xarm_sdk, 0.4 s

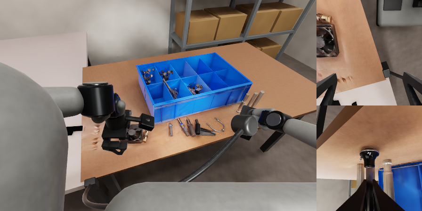R 566 -388 55, 64 -33 -69, 45 89 0, 8. L 342 179 184, -3 -1 -100, -100 -1 3, 89. Base. Camera 63 62 634, 70 -1 -72, 0 -100 1
right.set_servo_cartesian([565.9, -387.6, 54.6, 180.0, 46.1, 153.1])
right.set_gripper_position(77)
left.set_servo_cartesian([342.3, 178.8, 184.0, 178.5, -0.4, -89.4])
left.set_gripper_position(843)
base.move(0.0, 0.0, 0.0)

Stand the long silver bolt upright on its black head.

right.set_servo_cartesian([567.9, -388.5, 50.7, 179.9, 46.3, 153.0])
right.set_gripper_position(0)
left.set_servo_cartesian([342.2, 178.8, 184.0, 178.4, -0.4, -89.5])
left.set_gripper_position(849)
base.move(-0.1, 0.1, 0.0)
